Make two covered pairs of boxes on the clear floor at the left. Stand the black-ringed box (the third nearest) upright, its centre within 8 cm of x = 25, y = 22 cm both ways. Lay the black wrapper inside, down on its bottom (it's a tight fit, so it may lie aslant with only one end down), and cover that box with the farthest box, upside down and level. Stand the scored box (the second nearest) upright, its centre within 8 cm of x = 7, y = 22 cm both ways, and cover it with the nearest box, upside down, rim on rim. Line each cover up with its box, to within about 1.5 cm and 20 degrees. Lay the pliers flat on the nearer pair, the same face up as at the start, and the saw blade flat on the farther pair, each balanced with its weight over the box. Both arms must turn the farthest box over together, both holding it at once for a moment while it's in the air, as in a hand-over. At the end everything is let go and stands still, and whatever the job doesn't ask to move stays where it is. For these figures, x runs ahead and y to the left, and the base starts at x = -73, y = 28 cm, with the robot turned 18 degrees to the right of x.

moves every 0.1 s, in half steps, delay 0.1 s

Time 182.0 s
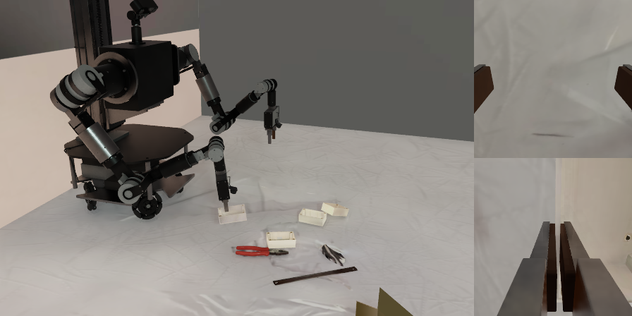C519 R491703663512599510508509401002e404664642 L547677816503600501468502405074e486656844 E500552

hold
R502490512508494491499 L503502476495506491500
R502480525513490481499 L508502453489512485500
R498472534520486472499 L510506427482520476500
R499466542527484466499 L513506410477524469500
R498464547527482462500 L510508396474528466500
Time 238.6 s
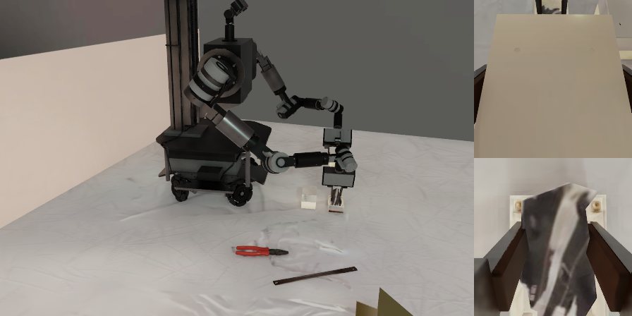C519 R619719736508590543598500482041e536653670 L625690773488571430402500518067e585644894 E500552

R500500500500500500507
hold
hold
hold
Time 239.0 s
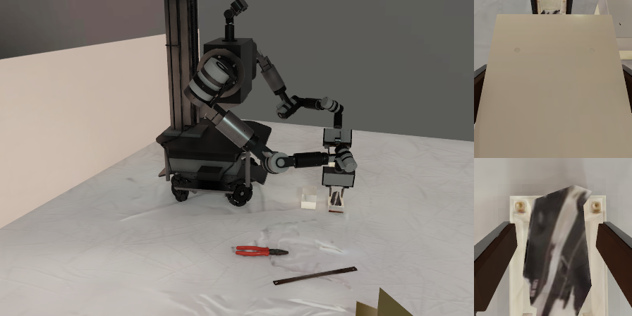C519 R619719736508590543598500482048e535653669 L625690773488571430402500518067e585644894 E500552

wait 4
R498480490
R496462480
R496440466
R494424456500502500500
R492430426496512503500
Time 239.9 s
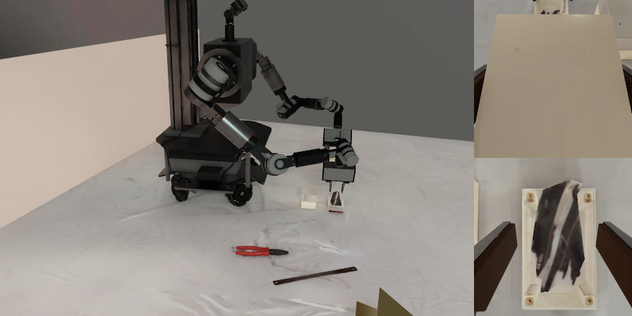C519 R617707730508590543598500481048e535653663 L625690773488571430402500518067e585644894 E500552

R489442398495518505500
R487470382493524505500
R487494374491530508500
R484502371490532510500
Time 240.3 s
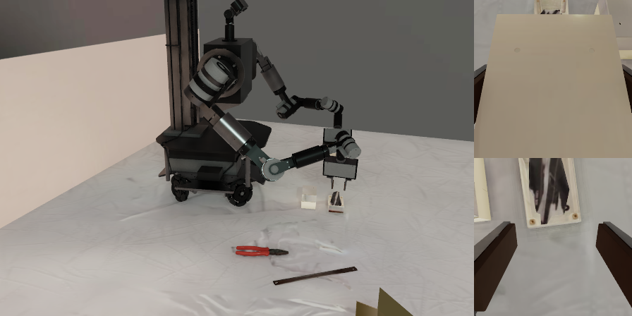C519 R615700706510593536593504464048e531655651 L625690774488571430402500517067e585644894 E500552

R485504373490532510500
R485504373489530508500
R484504371489530508500
R485504373489532508500
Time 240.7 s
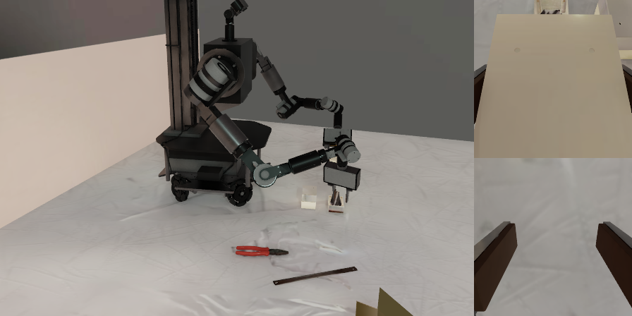C519 R611701678511596526582506443048e526655639 L625690774488571430402500517067e585644894 E500552

R485504373490532510500
R485504373490530510500
R485504373489532508500
R482504371489532508500
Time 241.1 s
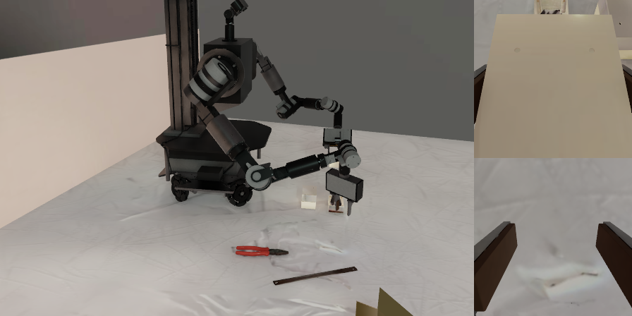C519 R608702651509598516566506425048e522653628 L625690774488571430402500517067e585644894 E500552

R482504371490530510500
R485504373492532510500
R485504373491532508500
R483514375489530508500
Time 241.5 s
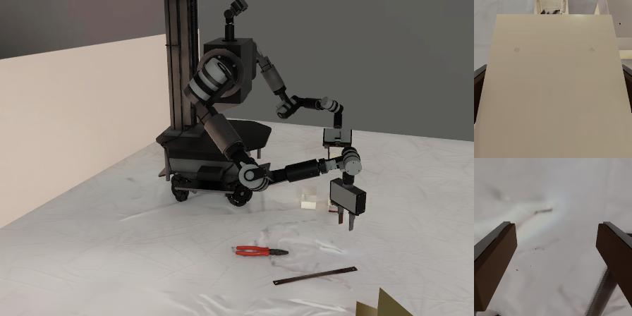C519 R604703623505600507546504411048e519650618 L625690774488571430402500517067e585644894 E500552

R484524379489530508500
R489544406493524507500
R491558430495518505500
R493558463496508503500
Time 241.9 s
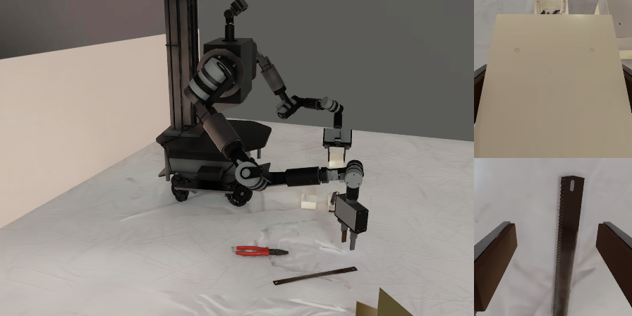C519 R602712602501600500529500404048e518647614 L625690774488571430402500518067e585644894 E500552

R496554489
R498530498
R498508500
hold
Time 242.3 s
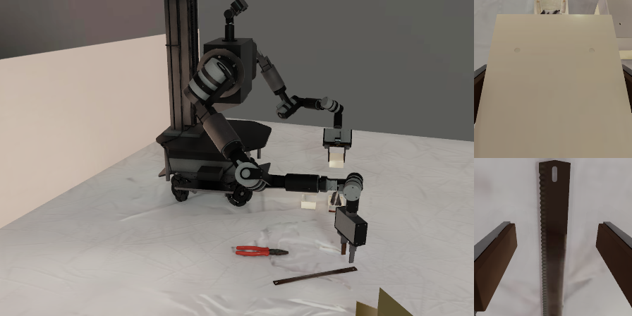C519 R601719600500600500528499404048e518648614 L625690773488571430402500518067e585644893 E500552

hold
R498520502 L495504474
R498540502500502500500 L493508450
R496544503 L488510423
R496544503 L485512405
